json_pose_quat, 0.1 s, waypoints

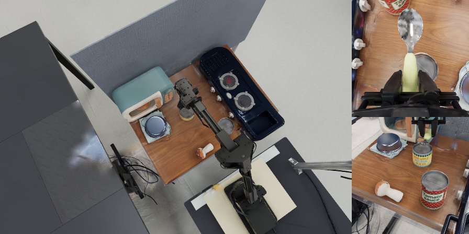R 404 5 114, -18 -15 -97, -24 97 -10, 20. Camera 216 176 889, 21 -12 -97, -50 -87 0
{"arm": {"position": [0.404, 0.005, 0.114], "rotation": [0.099, 0.115, -0.986, 0.063], "gripper": 0.020}}

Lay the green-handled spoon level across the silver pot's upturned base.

{"arm": {"position": [0.391, 0.131, 0.097], "rotation": [0.049, 0.258, -0.962, 0.069], "gripper": 0.014}}
